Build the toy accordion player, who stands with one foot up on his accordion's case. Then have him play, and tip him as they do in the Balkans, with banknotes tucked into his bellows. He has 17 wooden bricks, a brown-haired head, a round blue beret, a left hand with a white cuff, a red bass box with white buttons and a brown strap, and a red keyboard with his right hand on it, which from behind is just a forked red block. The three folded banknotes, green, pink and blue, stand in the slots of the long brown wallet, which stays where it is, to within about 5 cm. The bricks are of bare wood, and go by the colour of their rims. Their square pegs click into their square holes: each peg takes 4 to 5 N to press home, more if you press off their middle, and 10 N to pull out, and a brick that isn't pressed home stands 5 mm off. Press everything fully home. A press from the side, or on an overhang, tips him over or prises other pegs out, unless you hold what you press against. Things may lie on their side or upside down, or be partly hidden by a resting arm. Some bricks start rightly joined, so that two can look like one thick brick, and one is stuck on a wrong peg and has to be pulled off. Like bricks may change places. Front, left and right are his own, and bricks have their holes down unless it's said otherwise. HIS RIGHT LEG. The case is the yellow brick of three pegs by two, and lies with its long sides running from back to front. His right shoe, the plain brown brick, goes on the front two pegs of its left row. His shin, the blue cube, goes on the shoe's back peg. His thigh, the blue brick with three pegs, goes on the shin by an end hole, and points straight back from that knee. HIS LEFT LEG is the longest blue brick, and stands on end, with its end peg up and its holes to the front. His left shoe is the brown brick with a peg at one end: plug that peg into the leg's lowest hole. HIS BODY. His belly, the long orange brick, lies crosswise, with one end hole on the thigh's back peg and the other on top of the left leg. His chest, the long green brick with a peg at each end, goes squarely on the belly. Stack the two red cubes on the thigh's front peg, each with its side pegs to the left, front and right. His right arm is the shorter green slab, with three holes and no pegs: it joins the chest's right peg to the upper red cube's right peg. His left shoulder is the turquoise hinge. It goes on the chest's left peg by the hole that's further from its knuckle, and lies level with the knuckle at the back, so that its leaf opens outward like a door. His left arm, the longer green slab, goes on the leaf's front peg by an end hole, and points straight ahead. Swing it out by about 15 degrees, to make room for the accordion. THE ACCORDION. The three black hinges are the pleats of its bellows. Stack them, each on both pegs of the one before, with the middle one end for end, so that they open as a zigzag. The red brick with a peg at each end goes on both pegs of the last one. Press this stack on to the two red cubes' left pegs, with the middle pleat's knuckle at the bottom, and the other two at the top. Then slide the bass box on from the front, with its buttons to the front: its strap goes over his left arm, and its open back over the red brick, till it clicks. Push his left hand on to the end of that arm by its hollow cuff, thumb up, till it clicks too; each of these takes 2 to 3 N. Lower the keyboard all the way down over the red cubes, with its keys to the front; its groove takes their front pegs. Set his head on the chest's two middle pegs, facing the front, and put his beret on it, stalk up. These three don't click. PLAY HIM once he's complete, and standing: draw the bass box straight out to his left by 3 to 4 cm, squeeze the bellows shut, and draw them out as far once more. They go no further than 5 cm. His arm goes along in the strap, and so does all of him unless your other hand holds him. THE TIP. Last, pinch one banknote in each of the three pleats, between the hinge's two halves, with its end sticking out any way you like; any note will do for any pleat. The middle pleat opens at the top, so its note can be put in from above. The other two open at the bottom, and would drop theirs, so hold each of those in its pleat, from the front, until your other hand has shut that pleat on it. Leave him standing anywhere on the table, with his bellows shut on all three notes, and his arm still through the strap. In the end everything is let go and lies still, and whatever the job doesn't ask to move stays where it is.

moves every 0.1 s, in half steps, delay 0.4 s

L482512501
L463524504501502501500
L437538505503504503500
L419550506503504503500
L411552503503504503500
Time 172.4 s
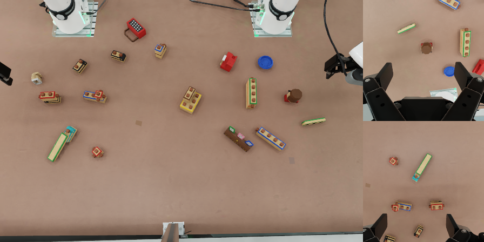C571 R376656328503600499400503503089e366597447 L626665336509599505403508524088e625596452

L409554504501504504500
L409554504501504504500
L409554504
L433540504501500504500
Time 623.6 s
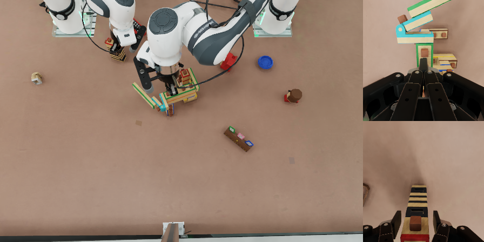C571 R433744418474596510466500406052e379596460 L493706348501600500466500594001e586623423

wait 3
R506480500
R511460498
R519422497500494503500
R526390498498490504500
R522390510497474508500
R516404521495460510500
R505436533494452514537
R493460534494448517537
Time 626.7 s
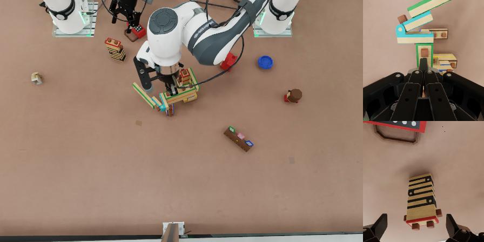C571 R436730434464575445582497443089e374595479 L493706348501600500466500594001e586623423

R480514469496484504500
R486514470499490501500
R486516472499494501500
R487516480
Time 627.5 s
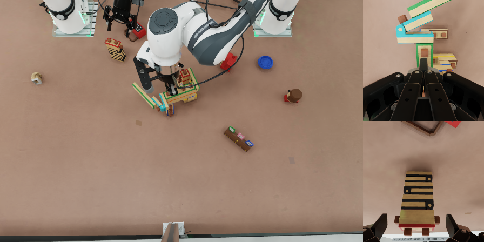C571 R433735428473570434593502464089e374596480 L493706348501600500466500594001e586623423

R485522489
R486518494
R489514497
R492510497
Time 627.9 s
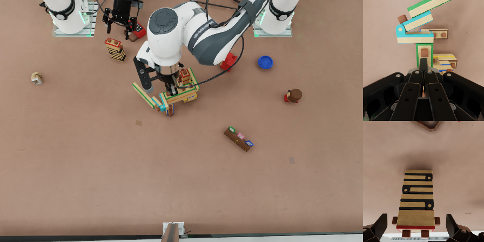C571 R432736426474570433594502465089e375596478 L493706348501600500466500594001e586623423

R492510497
R492510497
R492510497
R490510498
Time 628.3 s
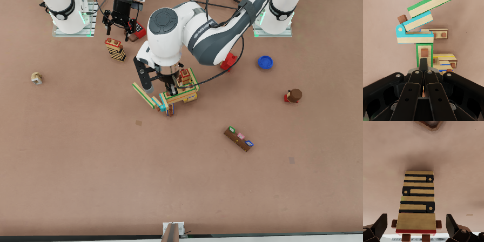C571 R432737425473570433594502465089e376596477 L493706348501600500466500594001e586623423

R490510498
R490508498
R492506497
R493506498
R493506498
R493506498
R493506498
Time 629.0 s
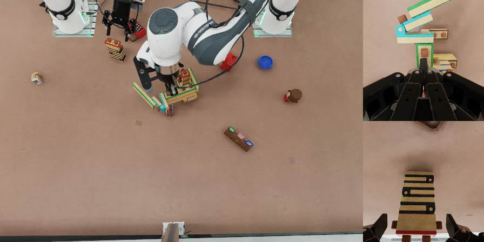C571 R431738425474570434594502465089e376596477 L493706348501600500466500594001e586623423

R493506498
R493506498
R494504497
R497502497
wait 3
R496512487500498497500
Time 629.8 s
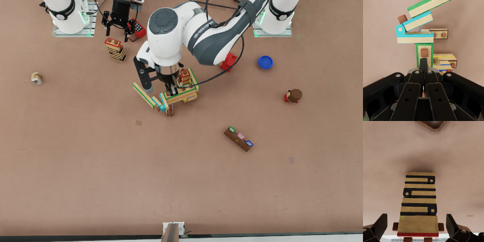C571 R430738425474570434594502465089e377596476 L493706348501600500466500594001e586623423

R495522477
R491528476
R488530478
R491528484
R495524486
R498520489
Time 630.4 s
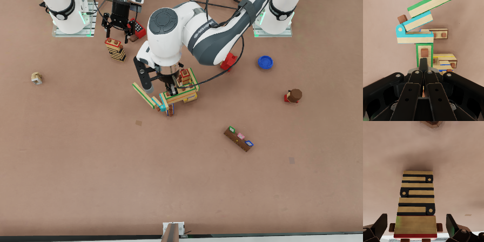C571 R430740422476570432594500467089e378596475 L493706348501600500466500594001e586623423

R502512493
R505510493
R505508490
R506510486
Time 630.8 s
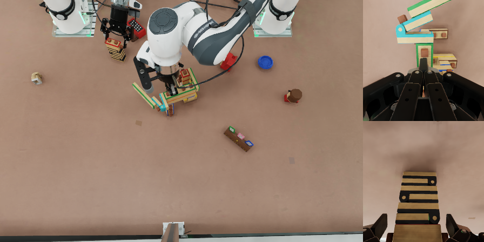C571 R428744419476570433594501466089e381596470 L493706348501600500466500594001e586623423

R505508487
R506506492
R510502496
R511500498
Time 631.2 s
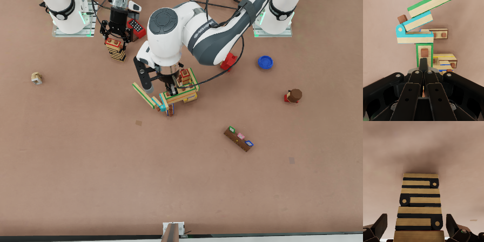C571 R427746418476570433594501467089e382596467 L493706348501600500466500594001e586623423

R513498496
R513496496
R513496496
R511496498
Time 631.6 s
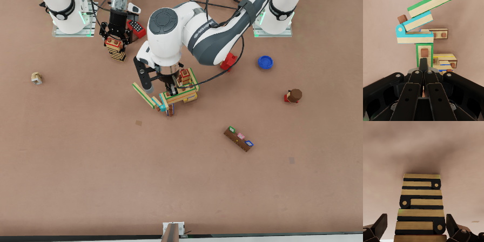C571 R427747418475571434594501466089e383597466 L493706348501600500466500594001e586623423

R511496498
R511496498
R511496498
R511496498
R510498496
R506498497
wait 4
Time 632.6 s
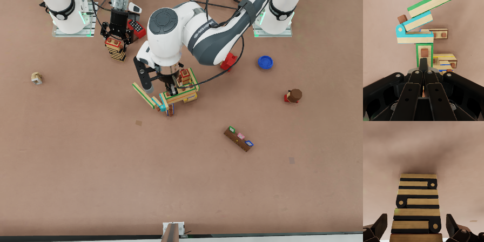C571 R428747417476571433594500466089e383597465 L493706348501600500466500594001e586623423

R499498499499500501460
R499498499499500501460
R499498499499500501460
R499498499499500501460
R499498499499500501460
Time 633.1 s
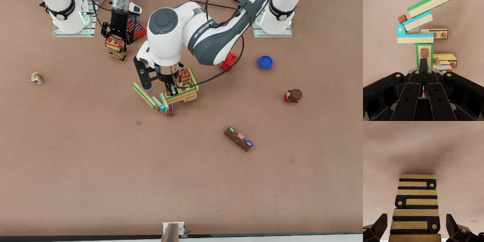C571 R428747417476571434594500466088e384597465 L493706348501600500466500594001e586623423

R499498499499500501460
R499498499499500501460
hold
hold
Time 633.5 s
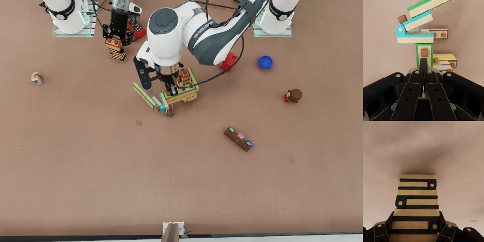C571 R428747417476571434594500466064e384597465 L493706348501600500466500594001e586623423

hold
hold
R501478501
R501456501
R488438508503514494490
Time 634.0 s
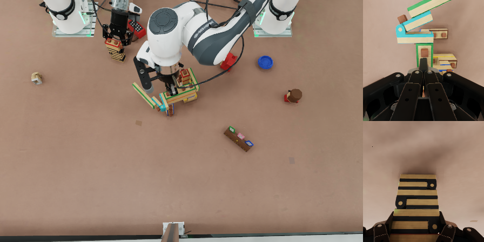C571 R428747417475570433594501466064e384597465 L493706348501600500466500594001e586623423

R478418512503528489490
R474418516502536482490
R469424517501542477490
R461442522502544479490
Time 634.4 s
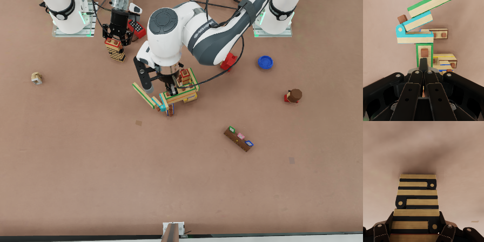C571 R427746418472571436593503463064e382596468 L493706348501600500466500594001e586623423

R453456526504548480490
R455468530505550482490
R456474535506550483490
R461478538506552483490
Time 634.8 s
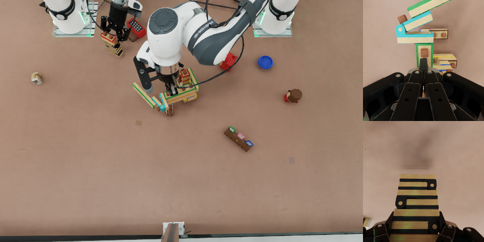C571 R424737421464575445582498442064e374595477 L493706348501600500466500594001e586623423

R465478542505554485490
R472480544502554485490
R478480547502554485490
R483480550504556486490
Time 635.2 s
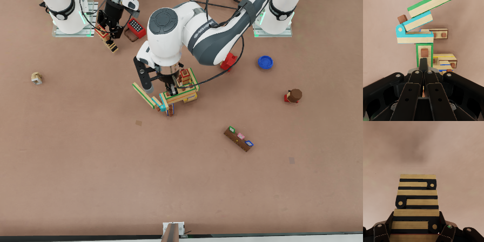C571 R417735426455580459564497423064e368595482 L493706348501600500466500594001e586623423

R488480552504556486490
R493480552503558489490
R495480554503558489490
R499482555505558490490
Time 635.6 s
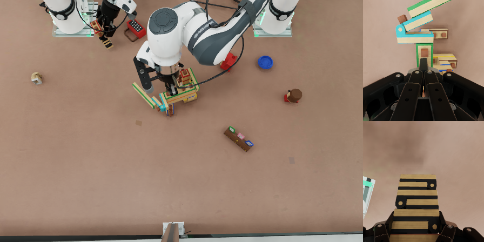C571 R412734432449582475540497408064e366596483 L493706348501600500466500594001e586623423

R502482555505558490490
R504484555505558493490
R507484556505558493490
R513484556506560495490
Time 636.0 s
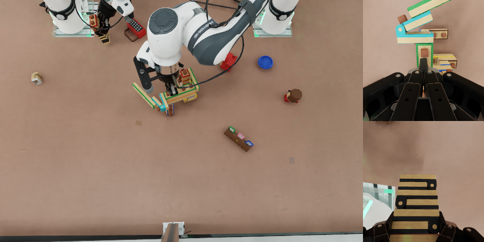C571 R409734440446584492512499401064e366595483 L493706348501600500466500594001e586623423

R516484556506560495490
R520484555507560496490
R524484556509560498490
R527484557507560499490
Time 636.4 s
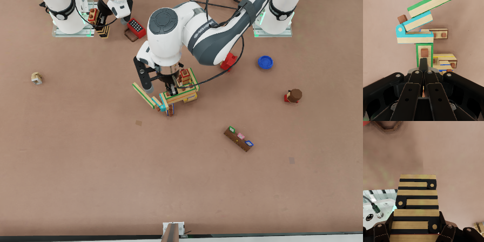C571 R409733448446584509484501401064e366595482 L493706348501600500466500594001e586623423

R531482555508560500490
R536482554510560502490
R540482553511560503490
R544482552511560503490
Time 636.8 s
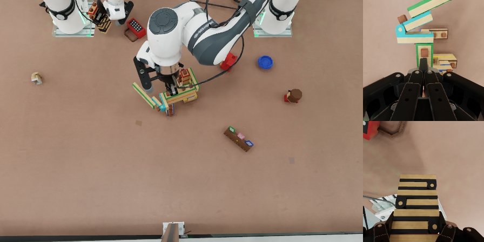C571 R409732455450583524460503408064e366595481 L493706348501600500466500594001e586623423

R548482551513562505490
R553480549514560506490
R554480548515560508490
R559478544517560506490
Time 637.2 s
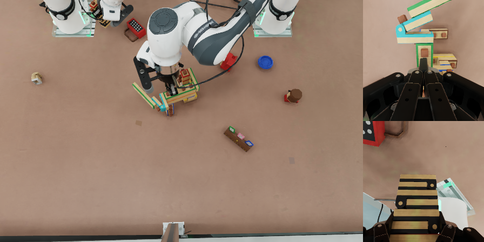C571 R412731463457580542434504425064e366595481 L493706348501600500466500594001e586623423

R562476541517560506490
R565474536518560508490
R566474534517560509490
R565474527517556509490
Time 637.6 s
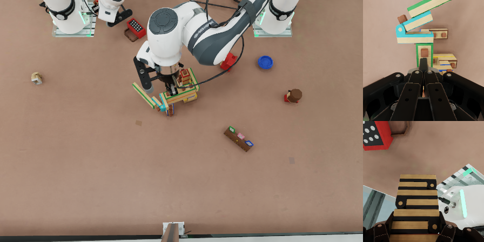C571 R417729471468575557415504447064e367595479 L493706348501600500466500594001e586623423

R561476523517550509490
R556478517514542506490
R543482512511530503490
R539482508510526502490
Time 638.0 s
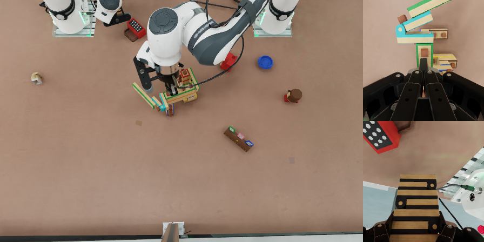C571 R424727476481569570404501472064e368595477 L493706348501600500466500594001e586623423

R538480506510524502490
R541480506508526500490
R542480505508526500490
R541480503508526500490
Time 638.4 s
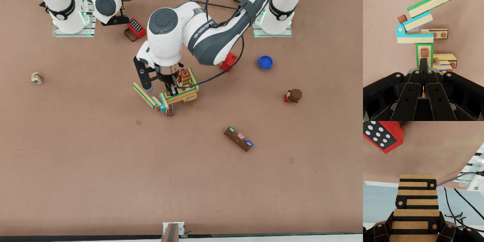C571 R429726478488565575401498487064e369595475 L493706348501600500466500594001e586623423

R538482503508524500490
R532484503507520499490
R525486501506514497490
R523488501504510499490
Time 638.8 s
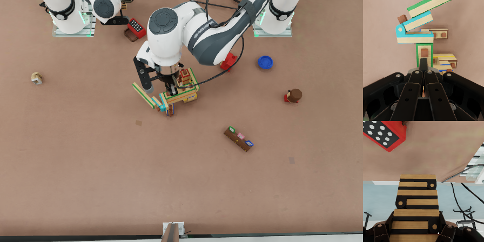C571 R432724479494563578400495496064e370595474 L493706348501600500466500594001e586623423

R521488500503510497490
R521488500503510497490
R521488500503510497490
R521488500503508497490
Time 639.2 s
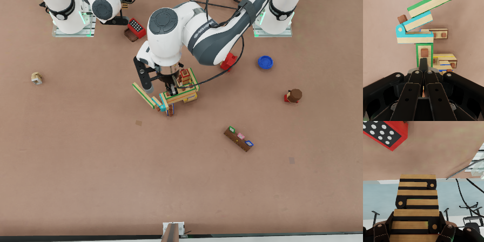C571 R433724479496561579400494500064e370595474 L493706348501600500466500594001e586623423

R521488500504508496490
R540482502508524500490
R559474503515538505490
R574470501519550509490
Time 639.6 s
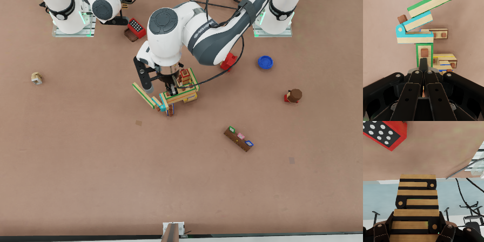C571 R433724479496561579400494500064e370595474 L493706348501600500466500594001e586623423

R577468498524554511490
R578468491524556511490
R578466488525556513490
R579466483526556511490
R578468478526554511490
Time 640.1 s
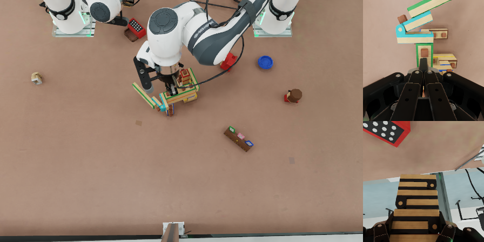C571 R440721481508556583402488518064e371595472 L493706348501600500466500594001e586623423

R578468473528554513490
R575470467528554513490
R576472461529554511490
R576472456529554511490
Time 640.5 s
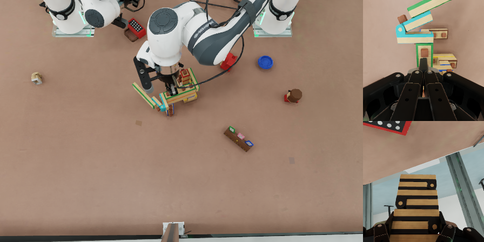C571 R450718479526547585411477539064e372595470 L493706348501600500466500594001e586623423

R573474450529554511490
R571478444531554513490
R568480438531554513490
R566482432531554513490
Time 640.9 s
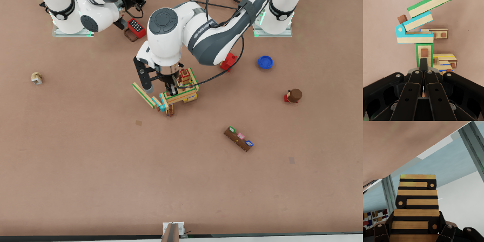C571 R460714476543537582425465555064e373595467 L493706348501600500466500594001e586623423

R563486427529554511490
R561488421529552511490
R557490416531552510490
R552492412532552511490
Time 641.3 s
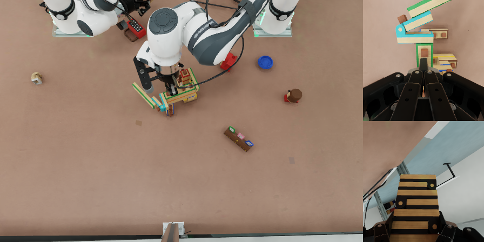C571 R470710469560528575442450564064e375595464 L493706348501600500466500594001e586623423

R550494406533552510490
R546496402532552509490
R543498396534550507490
R539500391534550507490
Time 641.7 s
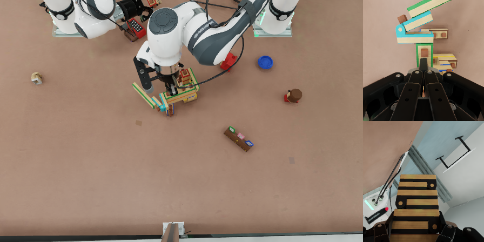C571 R478708460575520563460437567064e376596461 L493706348501600500466500594001e586623423

R535504387535550506490
R533506384535550506490
R523506412525538504490
R519508410524536503490
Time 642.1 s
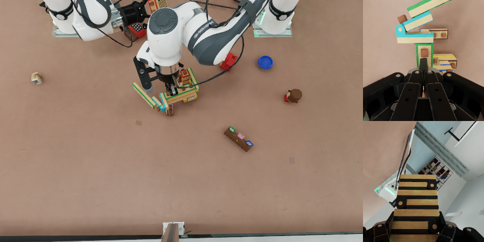C571 R484708447587513548478424561064e378597456 L493706348501600500466500594001e586623423

R516508405527538503490
R514506417521532502490
R510508410523534501490
R508512401525538501490
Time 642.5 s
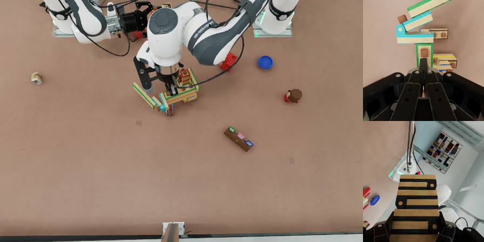C571 R488709435594509532490415552064e380598452 L493706348501600500466500594001e586623423

R504510412521534500490
R500514408523534498490 L509496513501500501540
R498516399526536498490 L517494528501500501540
R497512408523534498490 L520492531501500501540
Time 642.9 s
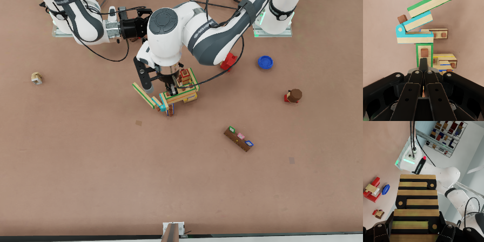C571 R489710424598506518498409542064e382599448 L493706348501600500466500594001e586623423

R493514403523534495490 L534488550500498500540
R491516400524536494490 L546484566500498500540
R489516405523534495490 L549484569501496501539
R486520402523534495490 L556482579501496501527
